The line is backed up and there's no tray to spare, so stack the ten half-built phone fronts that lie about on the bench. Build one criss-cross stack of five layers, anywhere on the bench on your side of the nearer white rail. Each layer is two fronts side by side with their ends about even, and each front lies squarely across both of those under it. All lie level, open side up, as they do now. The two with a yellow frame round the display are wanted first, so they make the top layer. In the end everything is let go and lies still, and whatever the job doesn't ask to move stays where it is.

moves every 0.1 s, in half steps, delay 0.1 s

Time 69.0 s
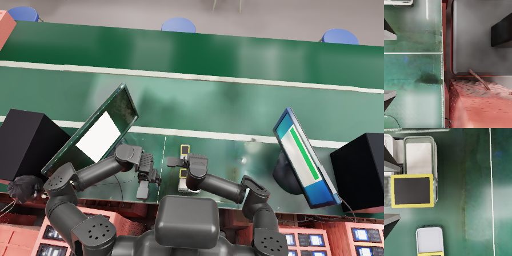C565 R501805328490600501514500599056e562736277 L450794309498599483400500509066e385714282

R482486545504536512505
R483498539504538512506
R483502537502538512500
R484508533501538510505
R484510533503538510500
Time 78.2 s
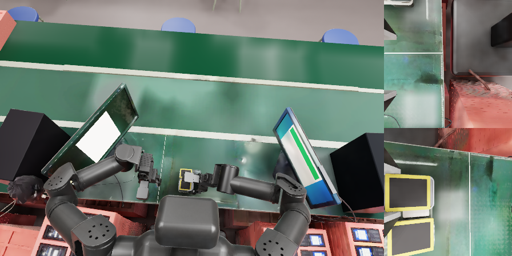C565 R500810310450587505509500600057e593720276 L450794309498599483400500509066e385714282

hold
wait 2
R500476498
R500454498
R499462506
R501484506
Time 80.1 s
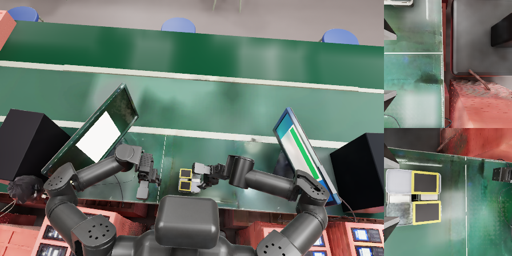C565 R512789315451587504509500600064e604708274 L450794309498599483400500509066e385714282

R515476508500500502506e512494488
R511484505
R504492499
R500496500
hold
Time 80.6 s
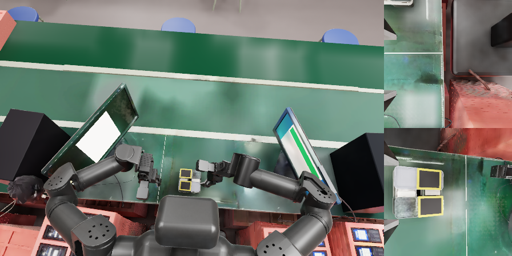C565 R515784316450587505509500600069e607706272 L450794309498599483400500509066e385714282

hold
hold
hold
hold
hold
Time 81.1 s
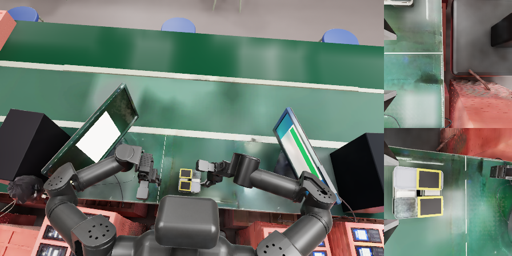C565 R515784316450587505509500600069e607706272 L450794309498599483400500509066e385714282

hold
hold
hold
hold
hold
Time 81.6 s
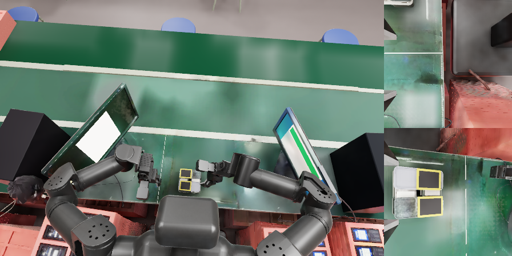C565 R515784316450587505509500600069e607706272 L450794309498599483400500509066e385714282

hold
hold
hold
hold
hold
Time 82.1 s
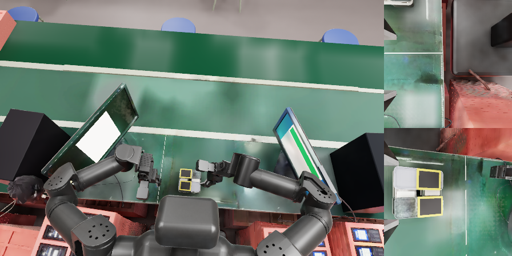C565 R515784316450587505509500600069e607706272 L450794309498599483400500509066e385714282

done
